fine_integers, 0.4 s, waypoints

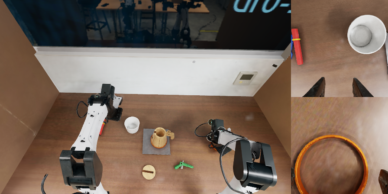R 347 -379 24, 22 -45 -87, -89 -45 1, 92. L 401 243 215, 34 -6 -94, -17 -98 0, 30. Camera -45 70 889, 66 1 -75, 3 -100 1
34681,-37891,2384,23778,-14658,6285,9204,40051,24321,21529,30566,-2676,5389,2965

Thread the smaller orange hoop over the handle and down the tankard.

35210,-38053,1312,24056,-14508,6349,9279,40075,24320,21532,30565,-2678,5402,3034
